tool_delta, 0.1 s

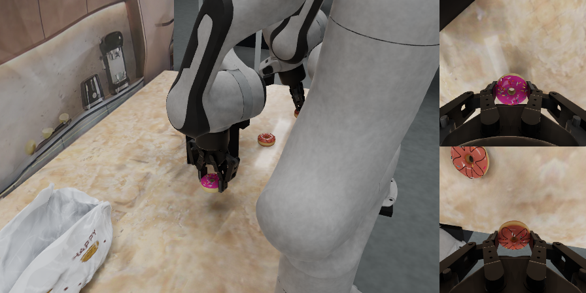R 257 546 1034, 36 93 -6, 15 0 99, 48. L -18 549 694, 0 100 0, 79 0 -62, 48. Camera 631, 0 55 84, 100 0 0

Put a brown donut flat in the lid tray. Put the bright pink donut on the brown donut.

R505496494500500500501 L500499500500500500501
